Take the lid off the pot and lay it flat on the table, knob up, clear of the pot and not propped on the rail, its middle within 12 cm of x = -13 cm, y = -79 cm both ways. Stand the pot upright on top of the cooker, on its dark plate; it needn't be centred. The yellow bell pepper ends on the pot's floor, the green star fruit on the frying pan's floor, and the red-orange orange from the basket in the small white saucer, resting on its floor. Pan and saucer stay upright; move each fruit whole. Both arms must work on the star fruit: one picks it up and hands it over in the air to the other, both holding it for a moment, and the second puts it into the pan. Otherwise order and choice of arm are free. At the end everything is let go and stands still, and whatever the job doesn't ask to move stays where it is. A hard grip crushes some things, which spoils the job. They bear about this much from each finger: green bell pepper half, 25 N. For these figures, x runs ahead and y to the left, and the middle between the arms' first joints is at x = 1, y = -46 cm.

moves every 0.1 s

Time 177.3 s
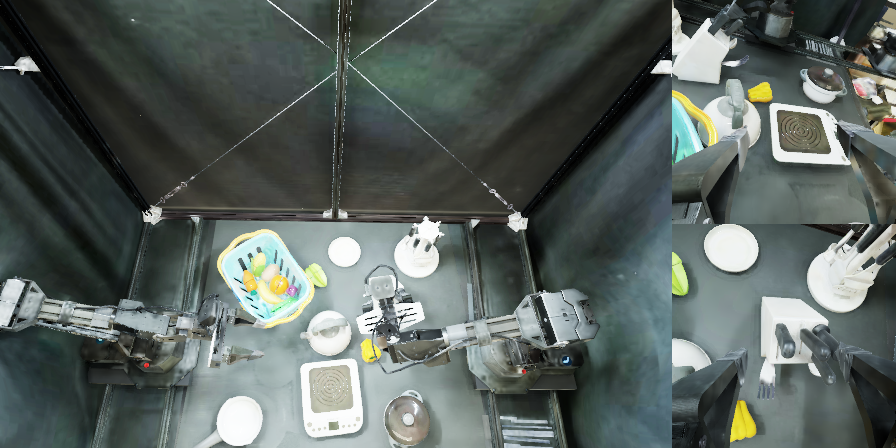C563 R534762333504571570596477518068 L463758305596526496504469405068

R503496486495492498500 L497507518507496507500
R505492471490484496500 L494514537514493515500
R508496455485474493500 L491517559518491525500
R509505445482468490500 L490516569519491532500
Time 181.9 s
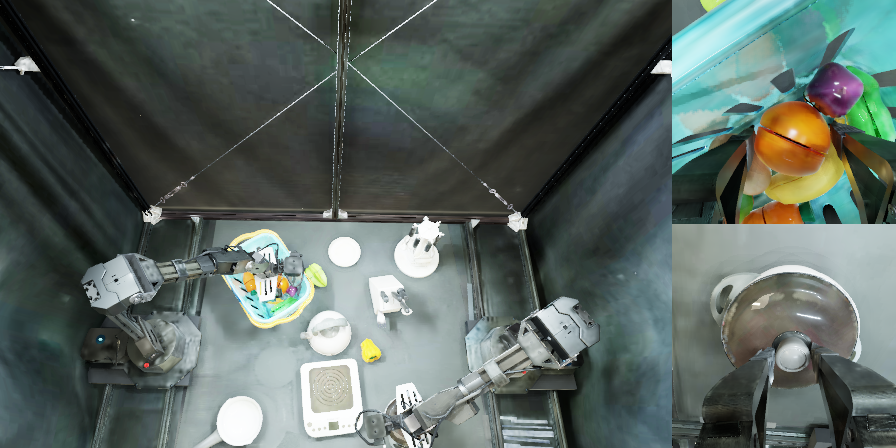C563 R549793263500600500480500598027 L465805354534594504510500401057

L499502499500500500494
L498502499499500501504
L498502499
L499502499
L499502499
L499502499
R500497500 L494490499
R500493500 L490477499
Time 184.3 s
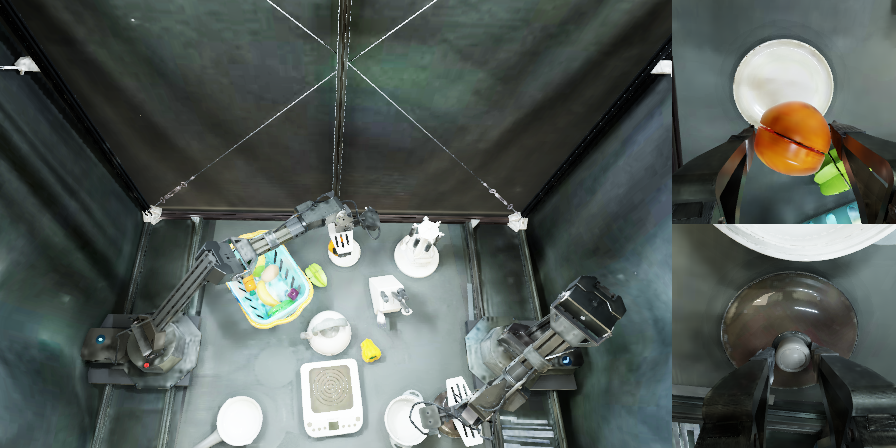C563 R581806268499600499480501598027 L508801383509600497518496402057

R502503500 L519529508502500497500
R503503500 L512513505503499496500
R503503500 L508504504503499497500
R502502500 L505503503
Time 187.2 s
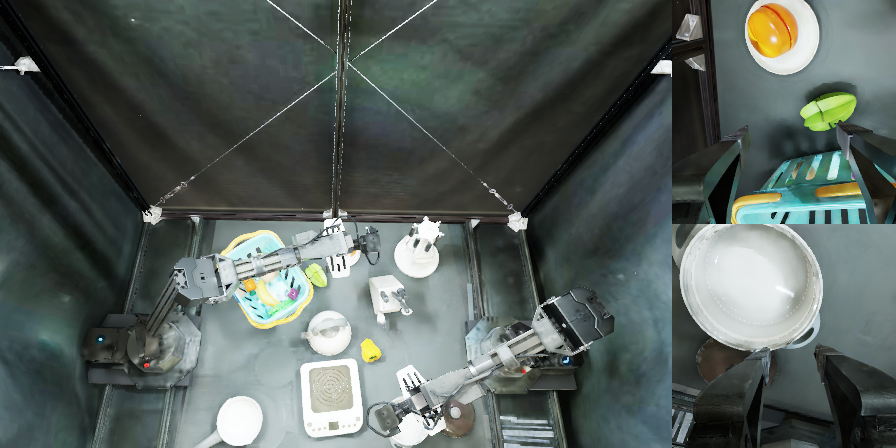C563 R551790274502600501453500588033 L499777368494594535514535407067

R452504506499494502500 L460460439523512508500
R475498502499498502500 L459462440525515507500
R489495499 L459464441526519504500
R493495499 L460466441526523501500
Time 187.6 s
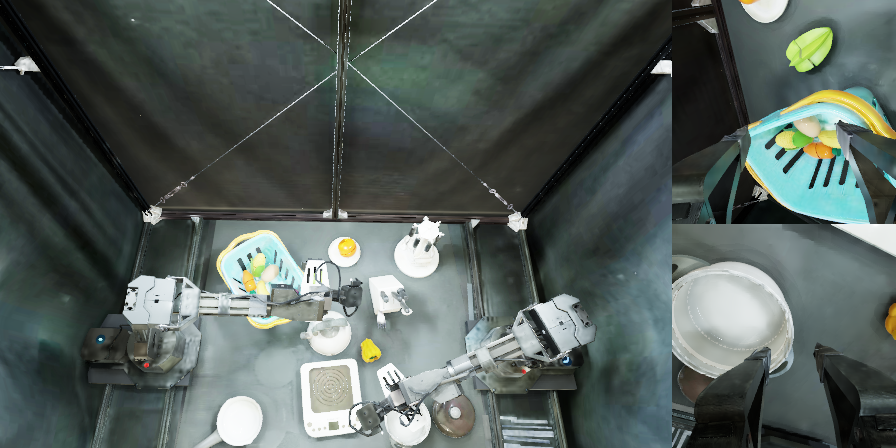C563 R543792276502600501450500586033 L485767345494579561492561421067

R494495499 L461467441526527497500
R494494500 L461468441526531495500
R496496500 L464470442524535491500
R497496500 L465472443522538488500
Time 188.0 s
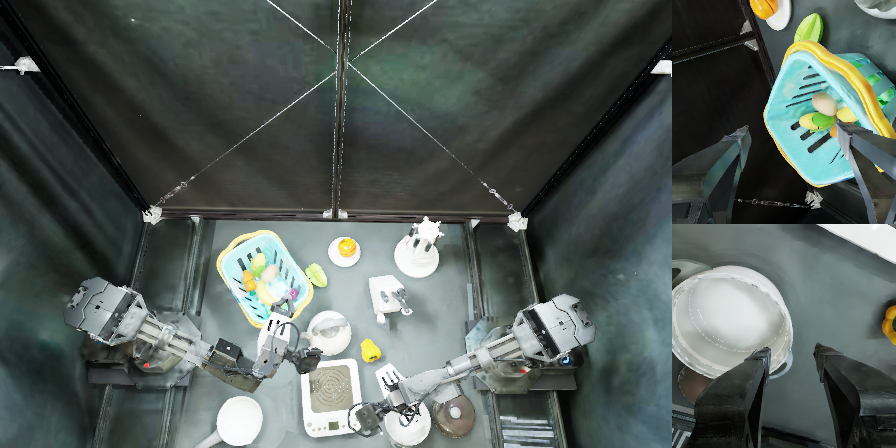C563 R542791275502600501449500586033 L473759325520560577472579446067

R498497500 L467474447518539484500
R499498500 L469477448514541482500
L472479453510536483500
L474481455506532484500
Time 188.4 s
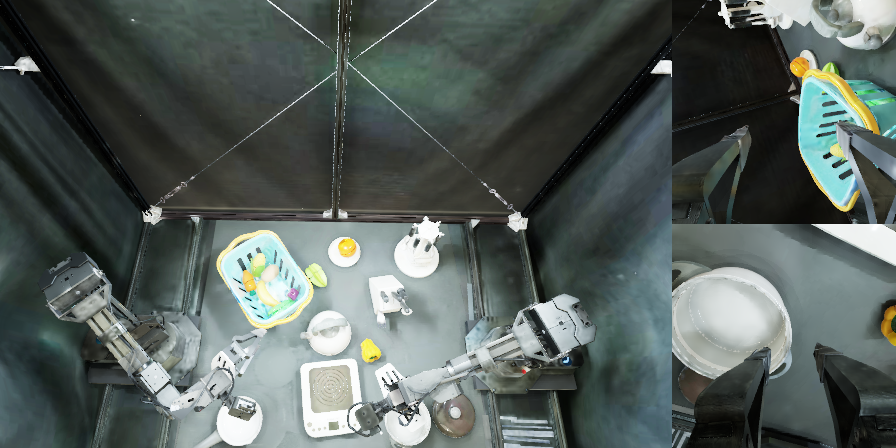C563 R542791275501600501449500586033 L461751303569537562470593478067

L484487472503519490500
L493493488502508495500
L499497501
L500497501
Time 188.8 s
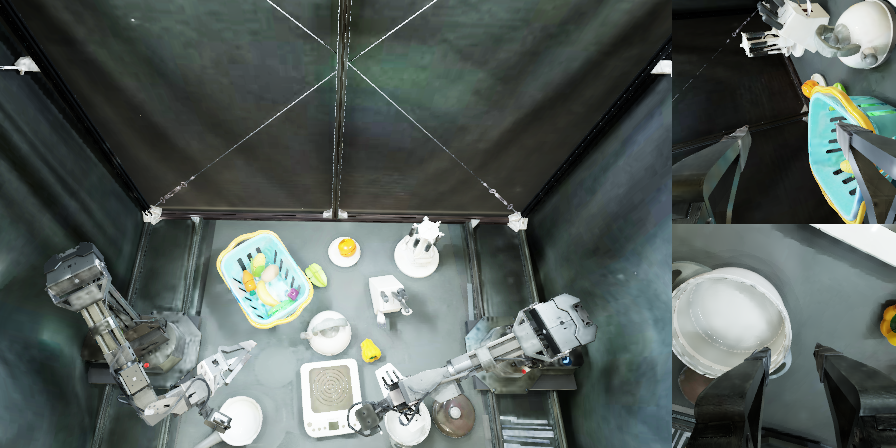C563 R542791275501600501449500586033 L458749298578532554472595484067

L500498501
L500498500
L500498500
hold
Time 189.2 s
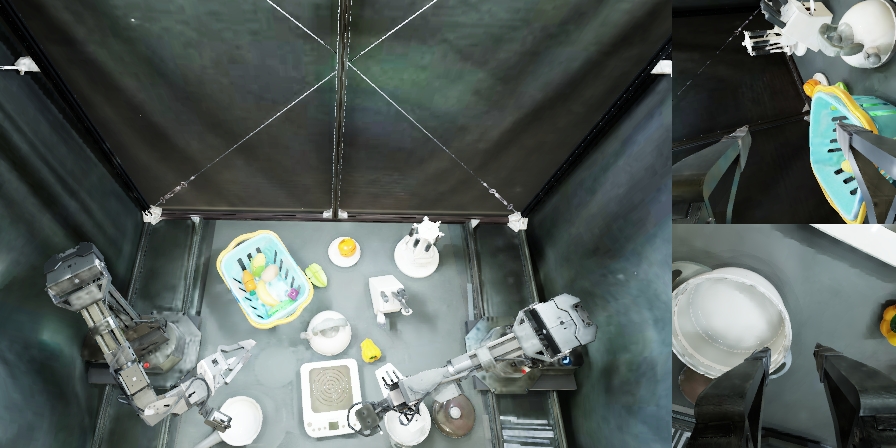C563 R542791275501600501449500586033 L458748298578531555473595484067

hold
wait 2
R502513501
R504526502
R506531501
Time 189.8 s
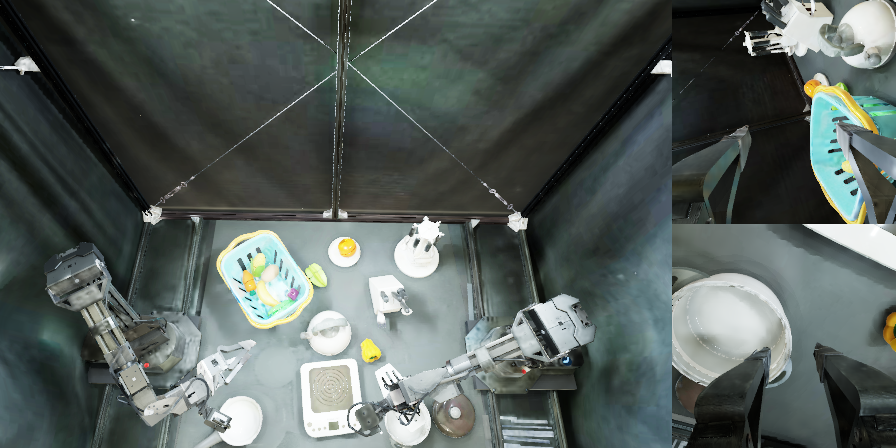C563 R541794275499600500449500586032 L458748298578531555474595484067

R505529502
R505519502
R505512502
R505507502
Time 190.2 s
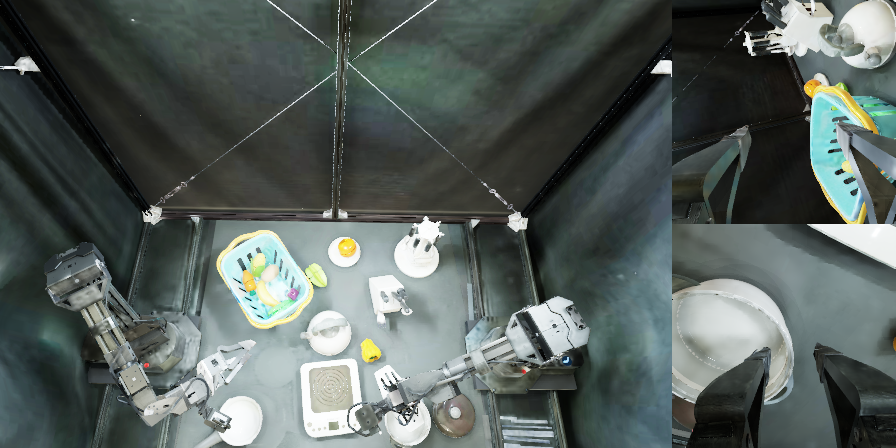C563 R541799275499600500449500586032 L458748298578531555474595484067

R505507501
R505507502500501498467
R505506502500501498467
R503504501500500499481
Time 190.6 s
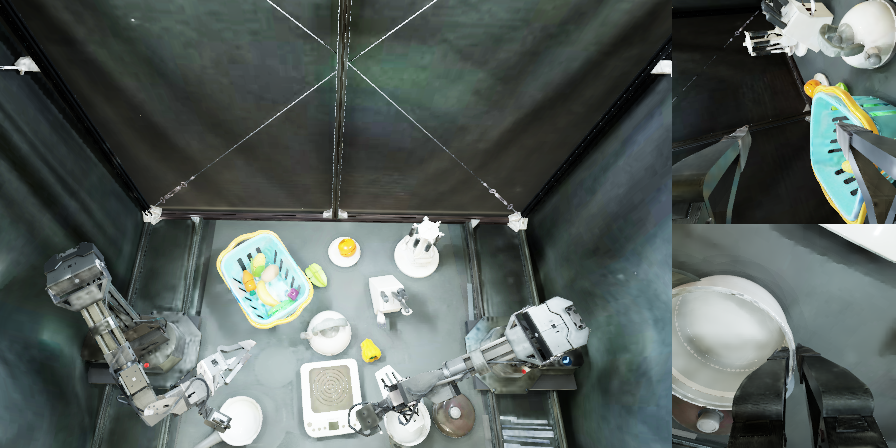C563 R542799275500600500449500586004 L458748298578531555474595484067

R502503501
R502503501
R502503501
R501502501
R501502501
R501502501
R501502501
R501502501
R502503501
R502503501
R501502501
R501502501
R501502501
R502503501
R502494501
R501486501
R496472502500498499497
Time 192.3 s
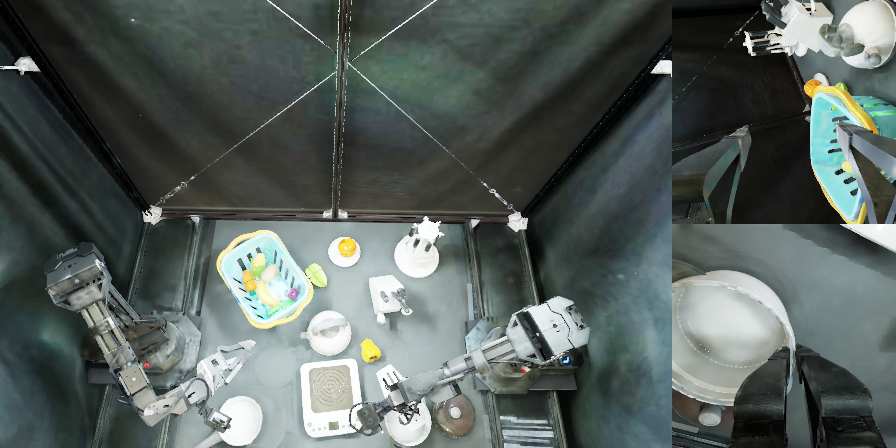C563 R543798276502600500449501586003 L458748298578531555474595484067

R487460503500495500498
R469459507499493502498
R456463510498493502498
R447474514498493501498
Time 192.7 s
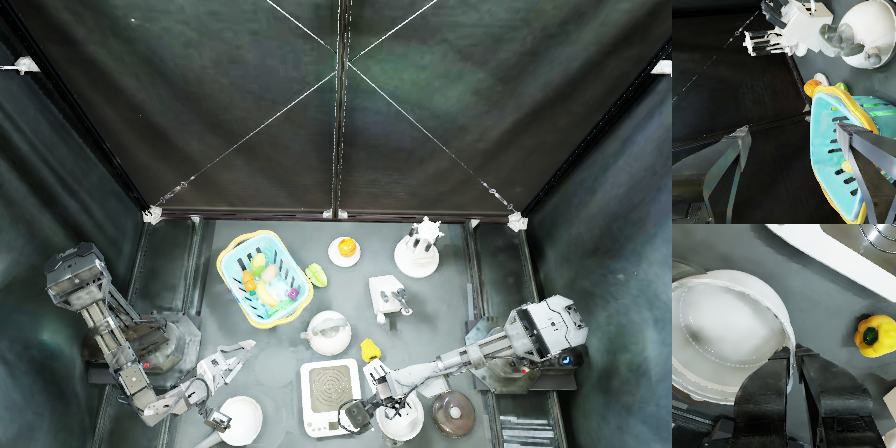C563 R534787278503600500442502581002 L458748298578531555474595484067

R445483515498493501498
R443490515498493501498
R443493515498492501498
R443494515498491501498
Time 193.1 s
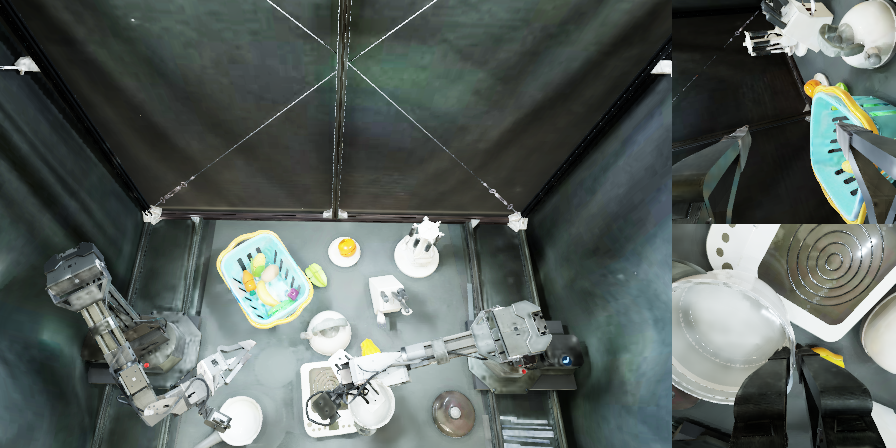C563 R515785284504600499433504575002 L458748298578531555474595484067

R442494515498491501498
R443496514498490502498
R443498515498490502498
R457503511498493502498
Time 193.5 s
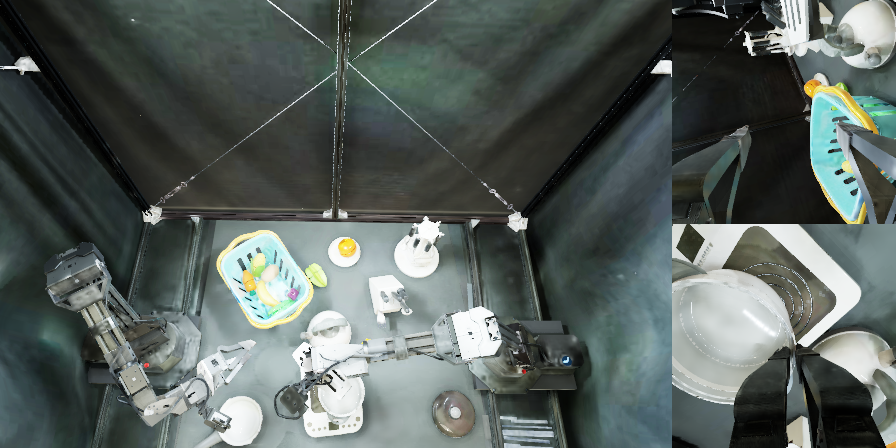C563 R496788289505600498425505566002 L458748298578531555474595484067

R470508508498496502498
R483507503499498503498
R490504499499499503498
R494500499
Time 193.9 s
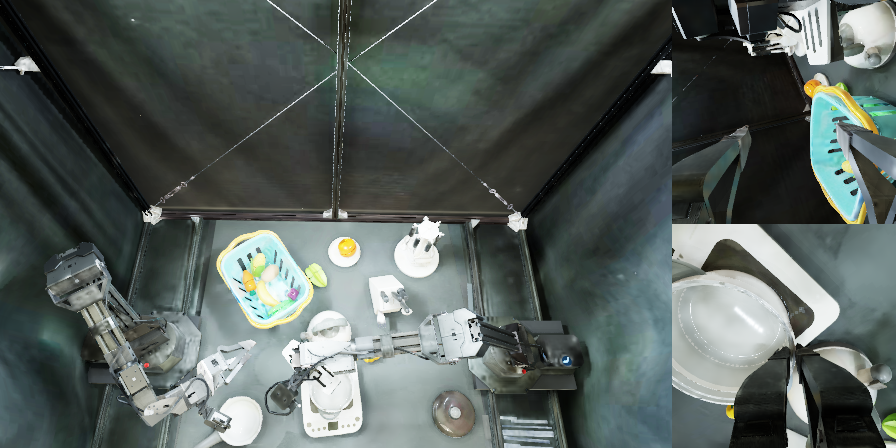C563 R491791291505600497423506564003 L458748298578531555474595484067

R495500499
R496499498
R496500498
R496500498
R497500498
R497500498
R496499498
R496499499
R497500499
R497500498
R496499498
R497499498
R497500499
R497500499
R497499498
R497500498
R497499498
R497499498
R497500499
R497499498
R497499498499500501521
R497499498499500501521
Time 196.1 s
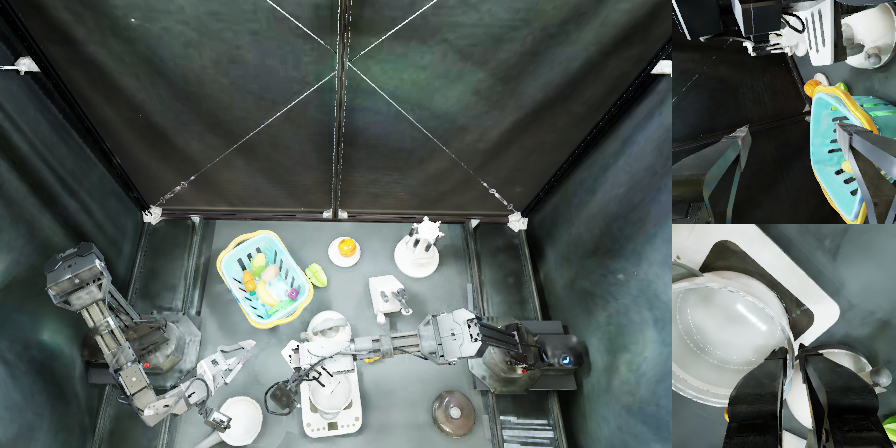C563 R491792291505600497423506564013 L458748298578531555474595484067

R497485498499500502515
R497470499
R497452499499503504500
R497438499498506507500
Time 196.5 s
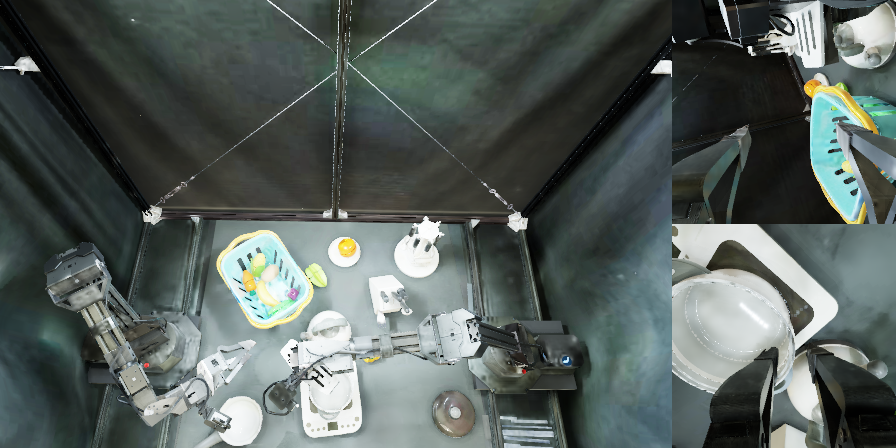C563 R491786290505600497424506565021 L458748298578531555474595484067

R496419500497511511507
R496409500496515514507
R499412517496520515509
R503421533495522515506
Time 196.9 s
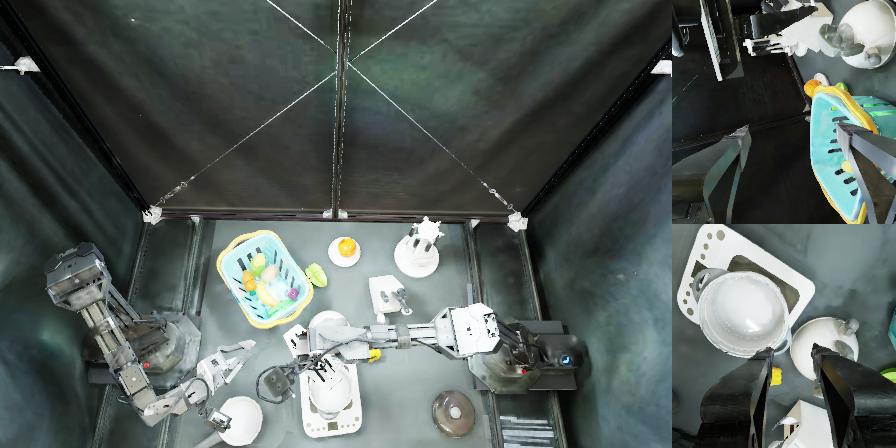C563 R490762292492599493438500578029 L458748298578531555474595484067

R506449558495527515509
R509474574495531514507
R511493581495533514509
R512500580495533514506
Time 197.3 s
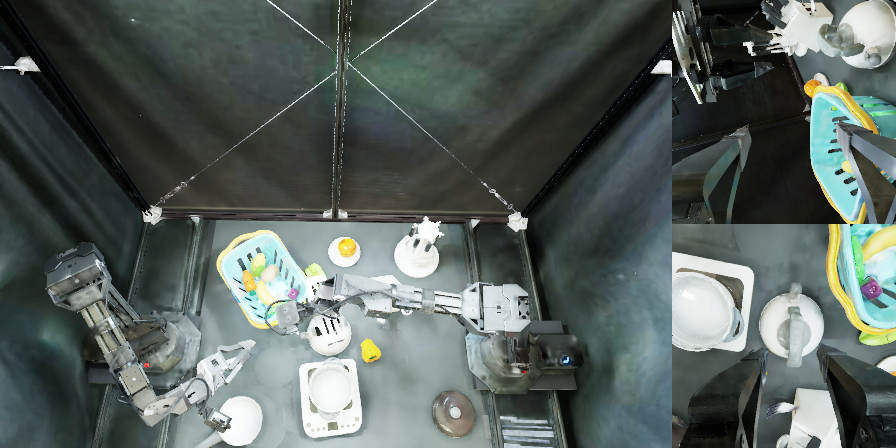C563 R492756318474596494471498596038 L458748298578531555474595484067

R512501578495533514509
R512502577495532514507
R512505577495531515509
R512507577496530515506
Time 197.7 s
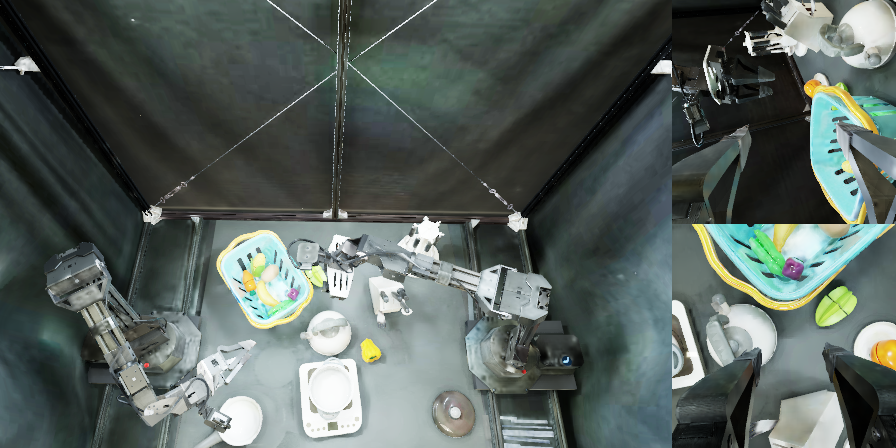C563 R496761346459591502510503599048 L458748298578531555474595484067

R510526561496527515509
R507543546496523516507
R502558522495518516509
R500566509495515516506
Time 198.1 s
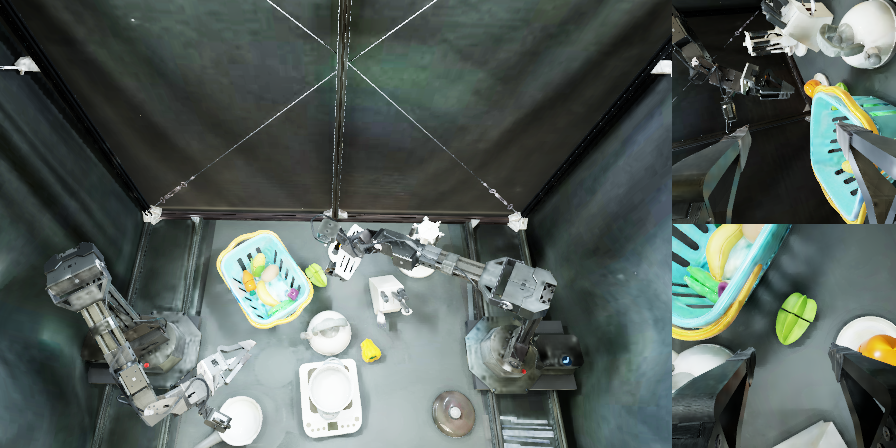C563 R498774361446584509534511593056 L458748298578531555474595484067

R500569502495511512506
R501566501495510510500
R502541502496508506500
R502518503497506503500
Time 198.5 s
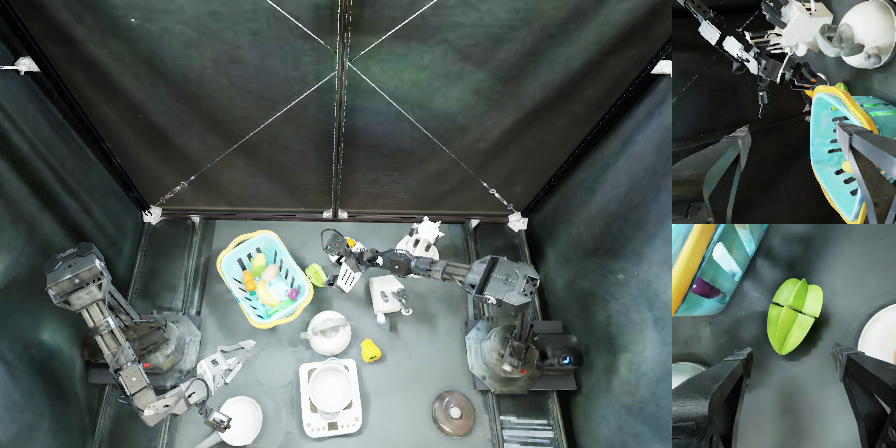C563 R498796360437577511540520589060 L458748298578531555474595484067

R502503503499503501500
R502501501
R502501501
hold
